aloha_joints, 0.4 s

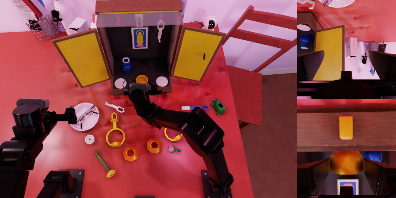R joints 46 124 70 29 41 18, 450 10 83, 94 5 -33, -5 100 1, 56. L joints -1 44 50 -45 -1 0, 254 307 225, 77 1 -64, -1 100 1, 86. Camera -5 -4 861, 43 -2 -90, 0 -100 2
[-0.012, 0.775, 0.872, -0.788, -0.015, -0.002, 0.98, 0.796, 2.162, 1.218, 0.507, 0.715, 0.312, 0.64]

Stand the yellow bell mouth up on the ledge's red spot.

[-0.012, 0.775, 0.872, -0.788, -0.015, -0.002, 0.98, 0.797, 2.164, 1.218, 0.511, 0.719, 0.312, 0.24]
